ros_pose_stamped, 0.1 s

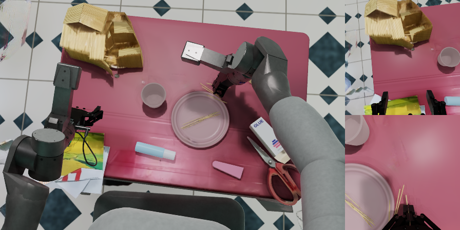R 497 -101 20, 8 25 -96, 95 -31 0, 1. L 369 221 170, 57 -7 -82, -13 -99 0, 70. Camera 93 -13 1279, 24 2 -97, 7 -100 0
right_pose: {position: {x: 0.4974, y: -0.1013, z: 0.0196}, orientation: {x: -0.801, y: -0.584, z: -0.107, w: 0.080}}
right_gripper: {position: 0.0007}
left_pose: {position: {x: 0.3695, y: 0.2206, z: 0.1698}, orientation: {x: 0.952, y: -0.064, z: 0.300, w: 0.019}}
left_gripper: {position: 0.0695}

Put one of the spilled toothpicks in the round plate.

right_pose: {position: {x: 0.4769, y: -0.0810, z: 0.0331}, orientation: {x: -0.798, y: -0.587, z: -0.114, w: 0.082}}
right_gripper: {position: 0.0000}
left_pose: {position: {x: 0.3694, y: 0.2207, z: 0.1696}, orientation: {x: 0.952, y: -0.064, z: 0.300, w: 0.018}}
left_gripper: {position: 0.0702}
